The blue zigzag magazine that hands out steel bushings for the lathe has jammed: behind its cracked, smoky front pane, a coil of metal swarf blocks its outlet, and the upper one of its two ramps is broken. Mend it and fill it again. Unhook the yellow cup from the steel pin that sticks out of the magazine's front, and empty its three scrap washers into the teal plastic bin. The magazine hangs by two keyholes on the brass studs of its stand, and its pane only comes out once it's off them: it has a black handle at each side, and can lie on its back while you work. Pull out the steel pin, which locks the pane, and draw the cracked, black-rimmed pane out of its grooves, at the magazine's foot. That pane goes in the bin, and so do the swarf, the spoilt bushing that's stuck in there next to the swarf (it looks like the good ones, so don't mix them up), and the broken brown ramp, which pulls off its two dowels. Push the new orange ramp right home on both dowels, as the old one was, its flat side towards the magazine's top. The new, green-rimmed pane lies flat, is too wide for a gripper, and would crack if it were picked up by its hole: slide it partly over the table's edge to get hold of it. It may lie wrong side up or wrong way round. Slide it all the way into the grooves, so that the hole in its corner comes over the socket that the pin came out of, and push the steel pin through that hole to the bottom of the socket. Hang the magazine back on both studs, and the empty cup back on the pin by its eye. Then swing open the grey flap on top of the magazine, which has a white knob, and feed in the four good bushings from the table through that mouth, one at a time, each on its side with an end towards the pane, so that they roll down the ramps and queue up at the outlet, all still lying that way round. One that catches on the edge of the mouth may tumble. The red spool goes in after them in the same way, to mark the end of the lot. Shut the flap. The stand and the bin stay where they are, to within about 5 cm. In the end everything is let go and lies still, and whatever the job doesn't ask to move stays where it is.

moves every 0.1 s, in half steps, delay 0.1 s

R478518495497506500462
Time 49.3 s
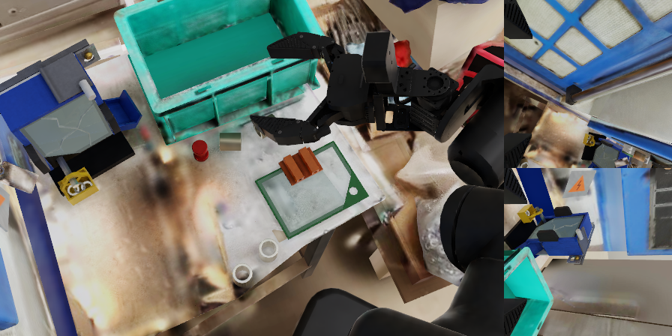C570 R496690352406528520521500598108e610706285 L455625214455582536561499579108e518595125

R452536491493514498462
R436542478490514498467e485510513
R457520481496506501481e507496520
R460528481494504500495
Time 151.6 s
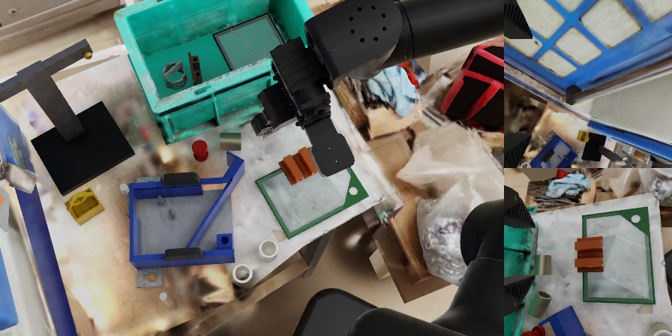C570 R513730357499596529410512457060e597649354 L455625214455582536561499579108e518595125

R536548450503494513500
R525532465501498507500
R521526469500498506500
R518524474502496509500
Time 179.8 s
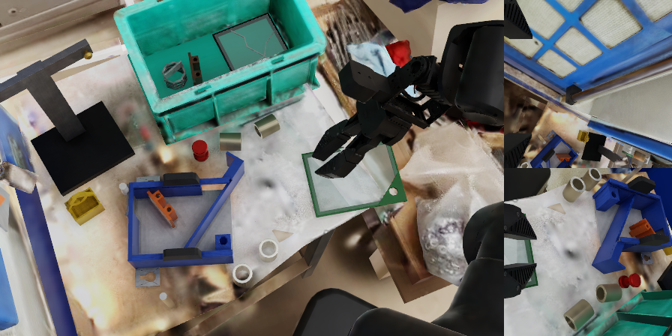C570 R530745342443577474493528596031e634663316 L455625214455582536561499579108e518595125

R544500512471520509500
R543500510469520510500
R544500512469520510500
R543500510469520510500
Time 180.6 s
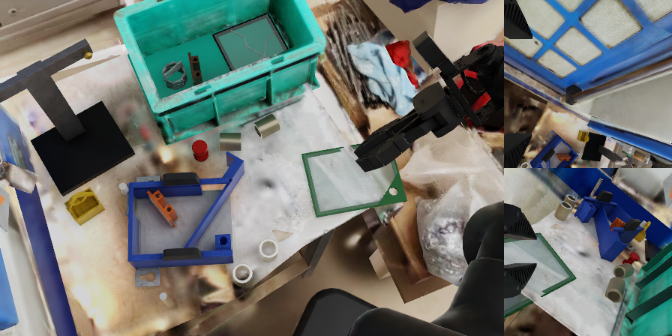C570 R547745344424552461508568573031e637666307 L455625214455582536561499579108e518595125

R541510507469518510500
R539512509469518510500
R538512507469518510500
R536514506469518510500
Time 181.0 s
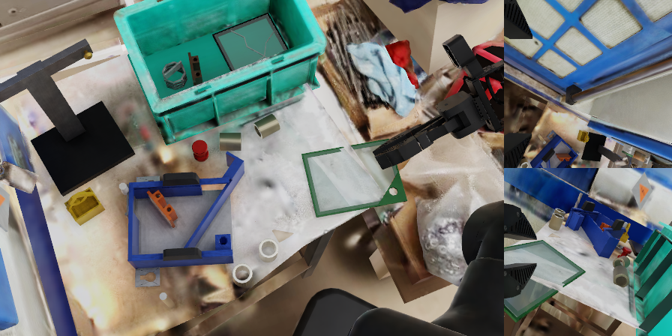C570 R556746345414534462510584553031e635670307 L455625214455582536561499579108e518595125

R535516507468518509500
R535518507468518509500
R535518507469516510500
R535520507468516512500
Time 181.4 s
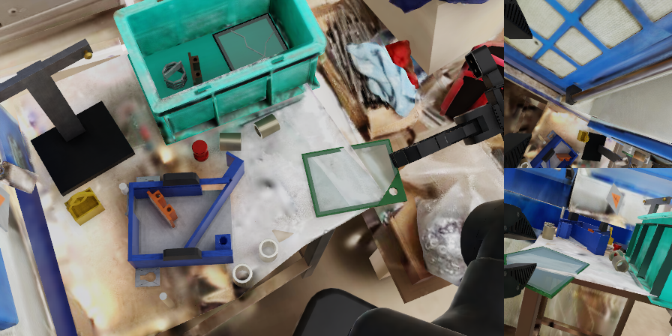C570 R563748345408521466509594533031e633674308 L455625214455582536561499579108e518595125

R532522507468518512500
R529520507472516511500
R525518505477512507500
R519514507481510506500
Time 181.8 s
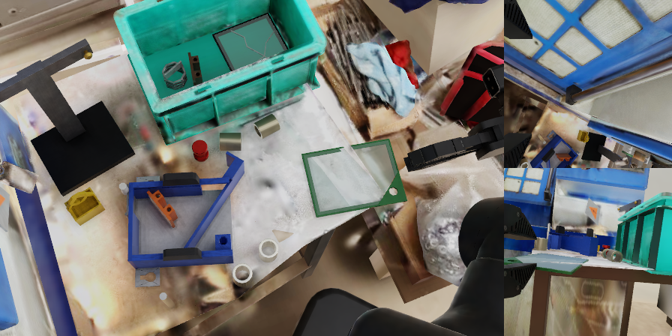C570 R570752346404505474503600509031e628680311 L455625214455582536561499579108e518595125

R510508505490506503500
R501512502496504501500
R498512501497502503500
R498514501496502501500e486506517
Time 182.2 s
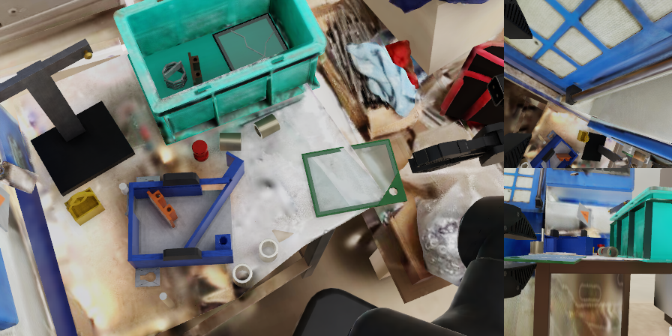C570 R572754346403502477501600504031e626683313 L455625214455582536561499579108e518595125

R497514503496502501500e486504520
R502516499
R500516500496502501500
R498508501
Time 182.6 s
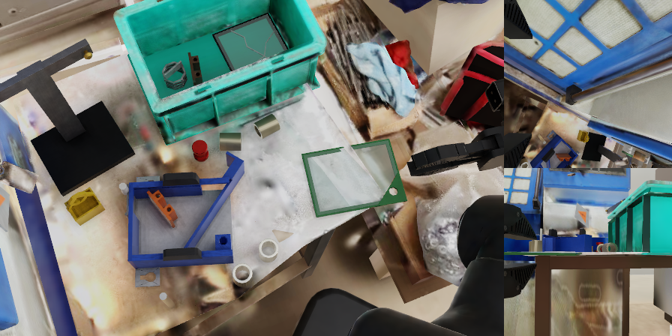C570 R572757346402501479501600501031e623684315 L455625214455582536561499579108e518595125

R497502503
hold
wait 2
R489500499
R479500497
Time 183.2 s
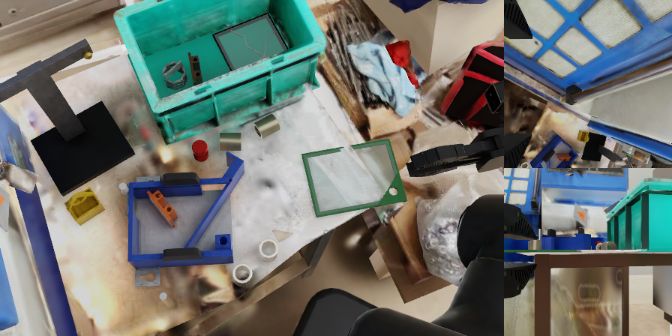C570 R571758346402501479501600500031e623685316 L455625214455582536561499579108e518595125

R475496495
R478496495
R479498494
R476498494
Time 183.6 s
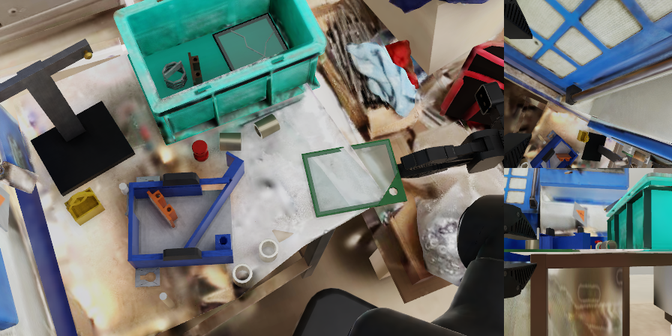C570 R566757345402501479500600500031e623685314 L455625214455582536561499579108e518595125

R476498494
R476496494
R483496496
R492496497
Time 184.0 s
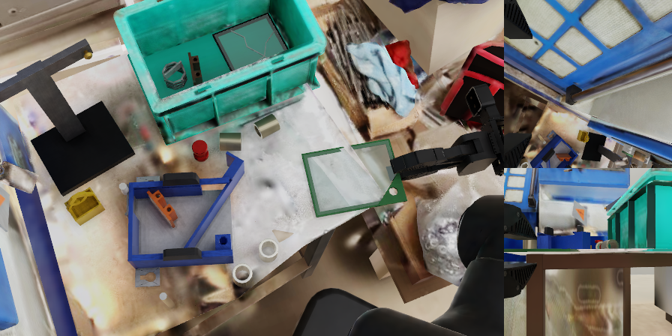C570 R562757344402500479500600500031e624685313 L455625214455582536561499579108e518595125

R497500500501500502470
R500500500500500500470
R500500500500500500479
hold
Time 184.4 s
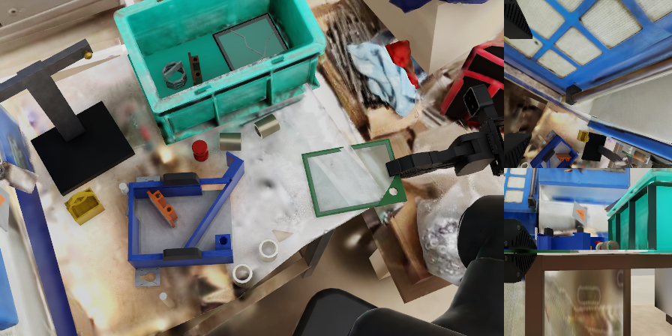C570 R561757344402500479500600500004e625685313 L455625214455582536561499579108e518595125

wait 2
R499470498
R497440497
R479444481500502503497
R457468463
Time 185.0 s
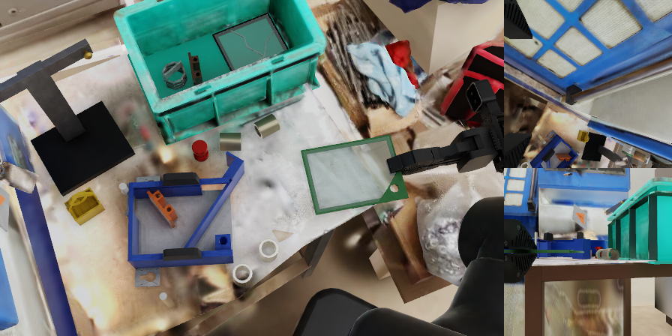C570 R560751343402501479501600500004e628681310 L455625214455582536561499579108e518595125

R451476458500504506497
R449476459500506506497
R448480455500508503497e515496447
R448480452500508503497e514496443
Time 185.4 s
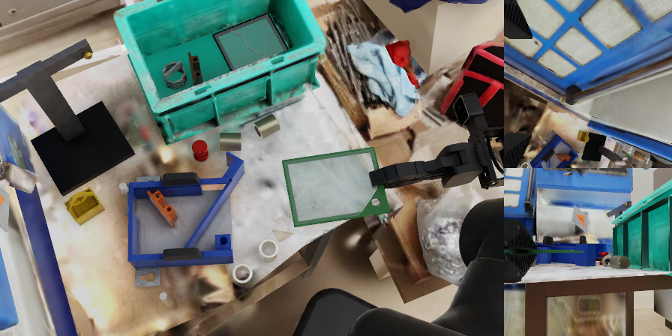C570 R550747335402500483500600500004e632680300 L455625214455582536561499579108e518595125

R466486466
R466484466500506503497
R459482464501508502497
R459480461500508503497
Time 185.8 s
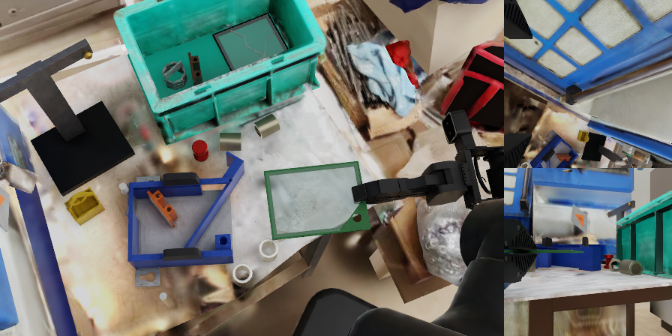C570 R542745327401500487500600500004e634680291 L455625214455582536561499579108e518595125

R467484470
R479488481498504501497
R478492490
R478494493e504492507
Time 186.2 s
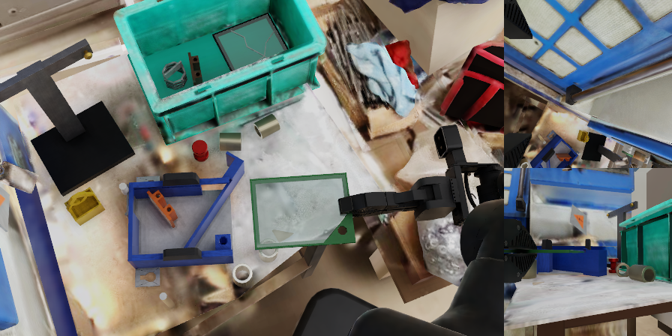C570 R536744322400500491500600500004e634680284 L455625214455582536561499579108e518595125

R476492494e505490515
R482496492
R485498495
R485496497
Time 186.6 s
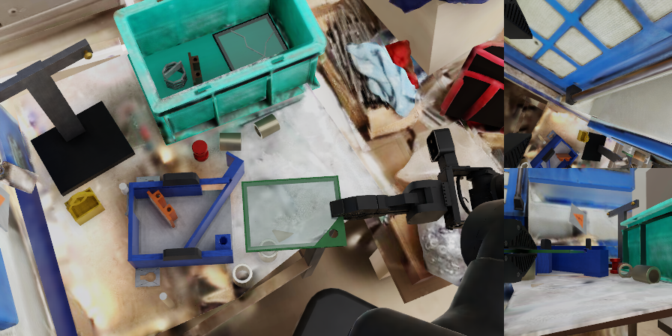C570 R532744321400500491500600500004e635679285 L455625214455582536561499579108e518595125

R482494497
R483494499501502502497e502494509
R486494499e505490512
R495496494
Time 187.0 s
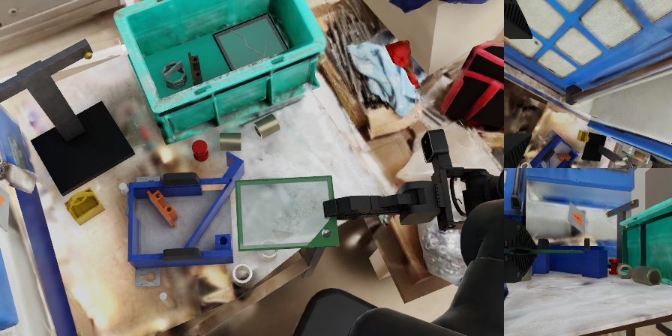C570 R529743321400500492500600501004e634679286 L455625214455582536561499579108e518595125

R497496497
R498494501
R498494501
R498496501
R498496501
R498496501
R498496501
R498496501
R498496501
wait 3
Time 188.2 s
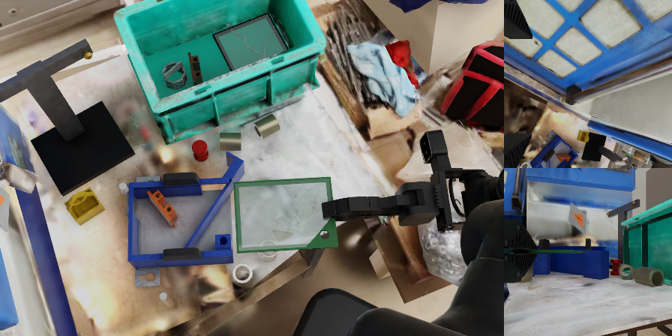C570 R529743320400500491500600500004e635679287 L455625214455582536561499579108e518595125

hold
R497498500
R493498501
R496500501
hold
R490500501
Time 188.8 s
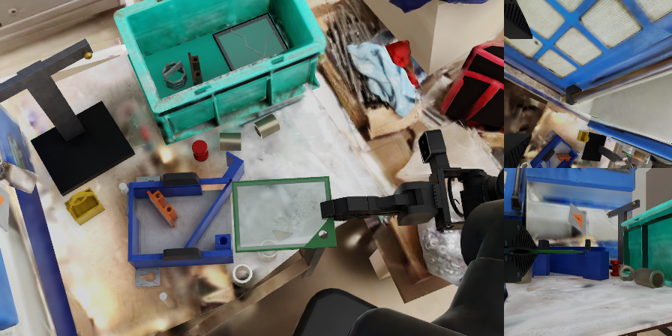C570 R528743320400500491500600500004e635679287 L455625214455582536561499579108e518595125

R483500499
R480498498
R483500499
R486500499e499500511
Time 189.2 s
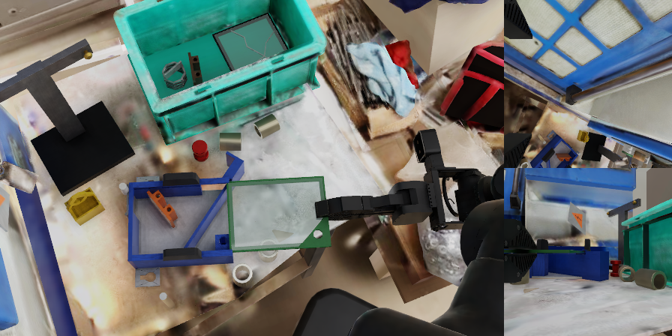C570 R526743321400500491500600501004e634680287 L455625214455582536561499579108e518595125

R485498497e500498513
R486498496
R488498495
R492500497
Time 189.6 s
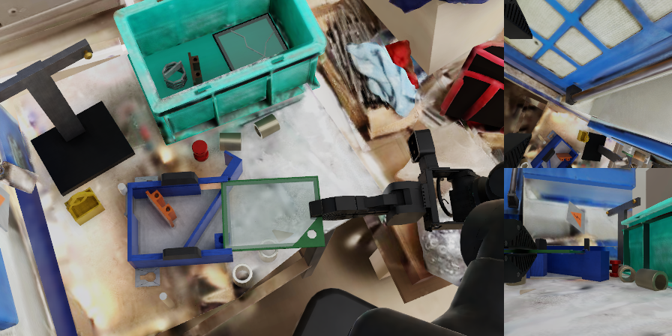C570 R523743321400500492500600501004e634680289 L455625214455582536561499579108e518595125

R495500497
R496500498
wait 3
R469498498501500502508
R441500495
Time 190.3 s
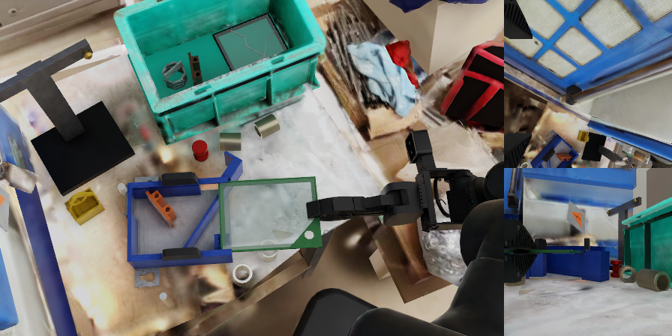C570 R522743320400500492500600501004e633681289 L455625214455582536561499579108e518595125

R454498495
R452498496
R436500497
R452496496
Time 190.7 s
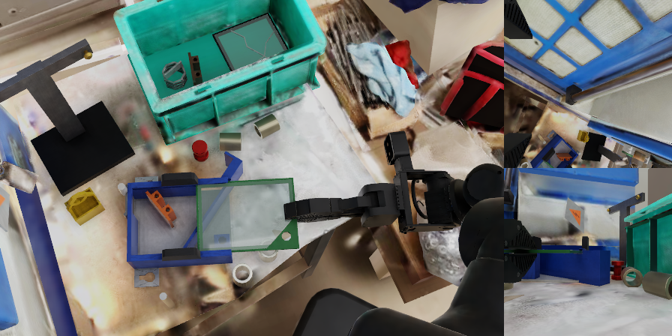C570 R509743320400500491500600501004e629687289 L455625214455582536561499579108e518595125

R455498497
R439500497
R452498496
R459498495
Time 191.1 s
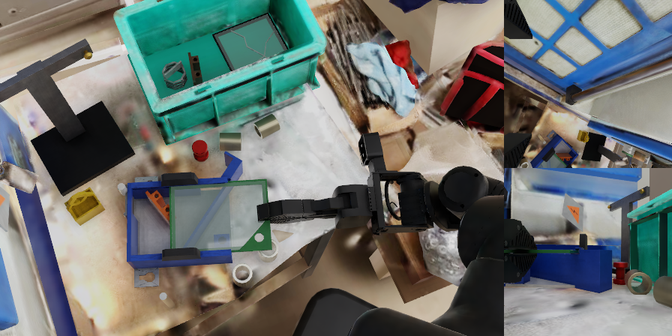C570 R501743319400500491499600501004e625692290 L455625214455582536561499579108e518595125

R456500498
R455498497
R470498499
R477500498
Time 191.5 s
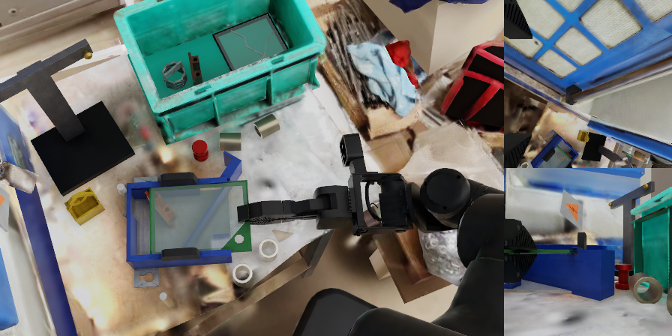C570 R493743318400500491499600501004e621696290 L455625214455582536561499579108e518595125

R477500498
R477500498498498501500e481518490
R482500500e481518490
R487500503
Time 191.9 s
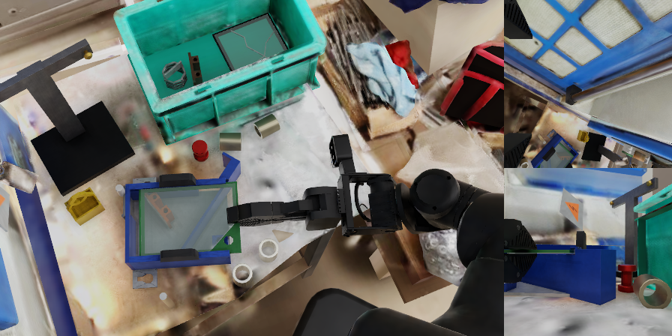C570 R488743318400499490499600500004e618699290 L455625214455582536561499579108e518595125

R489500502
R487500500
R486500499
R489500499
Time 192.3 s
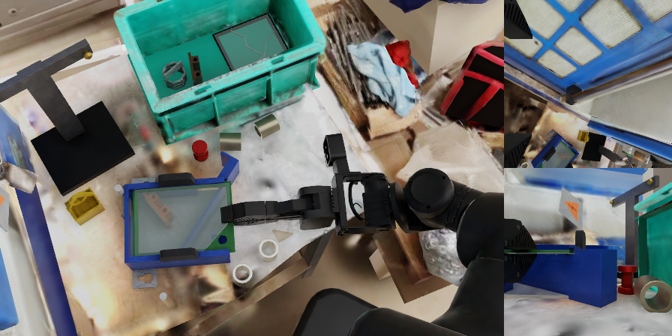C570 R486743318400499490499600501004e617701289 L455625214455582536561499579108e518595125

R494500500
hold
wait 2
R494502500
R490502501499498498500
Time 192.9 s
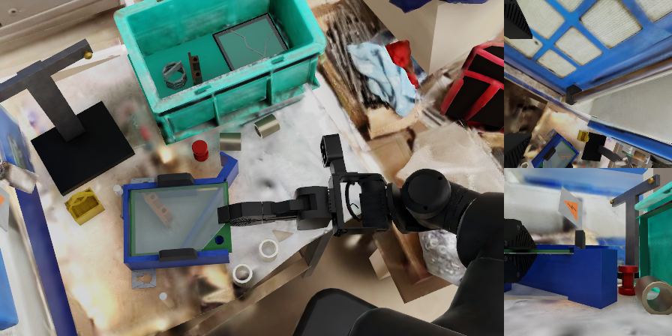C570 R485743318400499490499600501004e616702289 L455625214455582536561499579108e518595125

R490502501
R497502500
R500502500
hold
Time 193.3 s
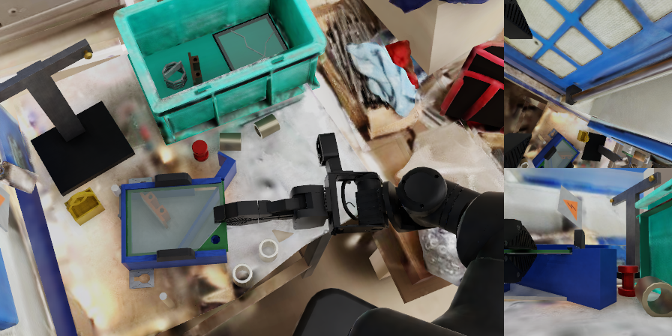C570 R483743318401499490499600500004e615702290 L455625214455582536561499579108e518595125

hold
R502502499502500499520
R502502499502500499520
R502502499500500500515
R502504499499500498506
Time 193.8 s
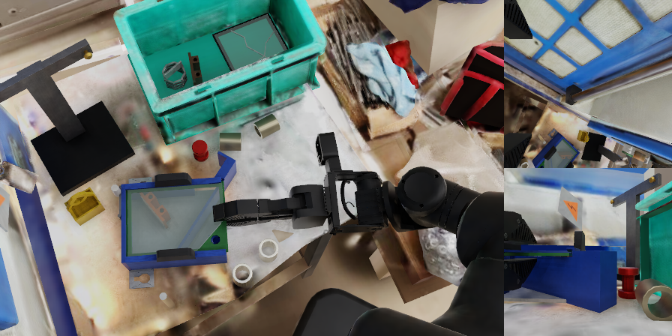C570 R483742318401499490499600501020e615702290 L455625214455582536561499579108e518595125

R502506499
R502506499
R503506497
R503506497
R533502501
R562500505502500499500
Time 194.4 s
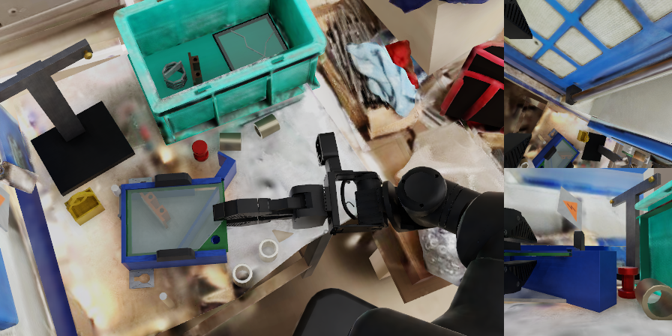C570 R485742318401498490498600500023e617701290 L455625214455582536561499579108e518595125

R567504508
R545470503511500498511
R528432502518500500511
R514408501523500502508
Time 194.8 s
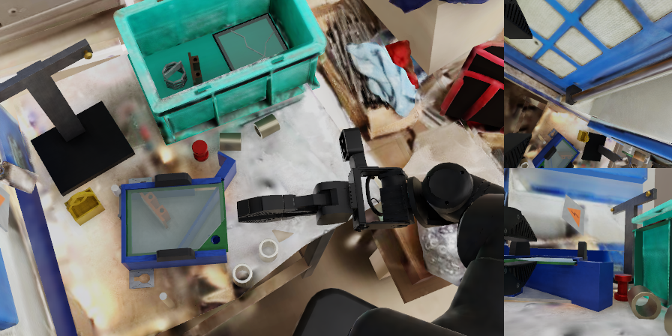C570 R494734319401498490498600507031e624694288 L455625214455582536561499579108e518595125

R506408500521500500500
R503406500523500502500e535454504
R503404500523500502500e536450511
R505448496514498498500
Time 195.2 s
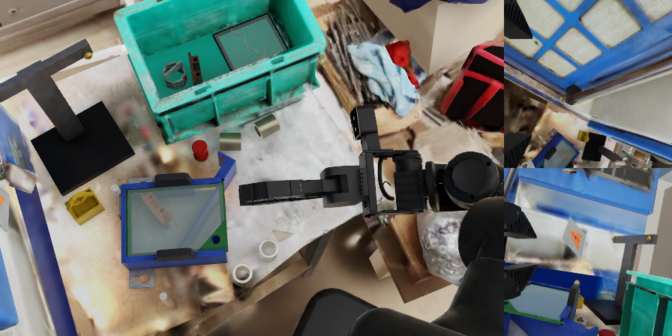C570 R494715319401499490496597522033e629687287 L455625214455582536561499579108e518595125

R503486497
R503506500
hold
hold
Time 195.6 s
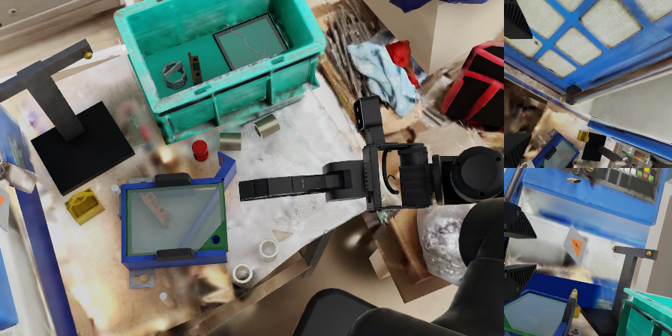C570 R494713319401499489496597524033e631685288 L455625214455582536561499579108e518595125

hold
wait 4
R501504502503500497500e503496503
R507518505512496490500e508486519
R515536508523492478500e515468542
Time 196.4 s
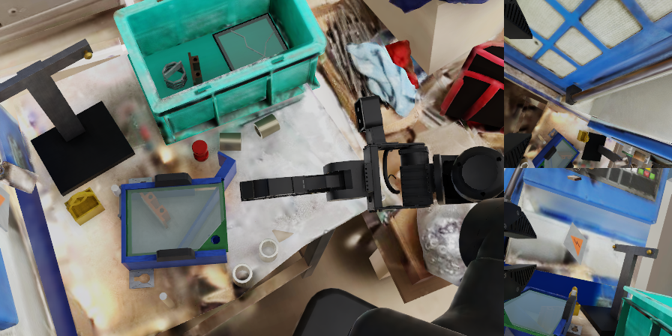C570 R495715319401503488500596528033e632682291 L455625214455582536561499579108e518595125

R522548513535486470500e518452564
R526554518544480465500e516438584
R525554523553476463500e508428598
R518548521558470463500e496420609
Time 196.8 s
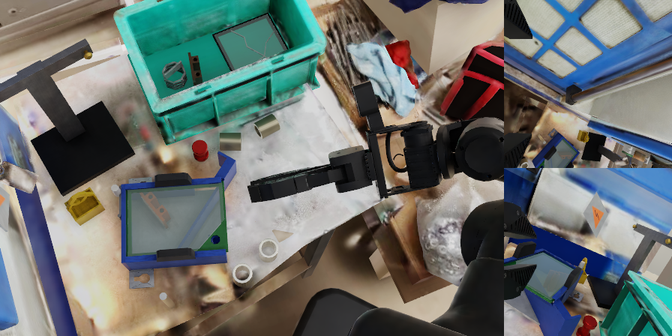C570 R500726324407532482517580557033e634671306 L455625214455582536561499579108e518595125

R506536516562466468500e478418619
R487522506564462477500e459418622
R467510486561456485500e440426620
R449498462554452493500e420440613
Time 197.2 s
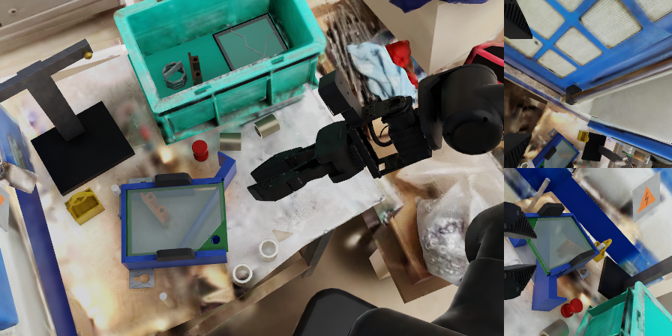C570 R498731327419555481512547587033e628658327 L455625214455582536561499579108e518595125

R434486438547452502500e407454603
R429478411539454509500e398468590
R430472391531456515500e396482576
R437466377521458519500e400496559
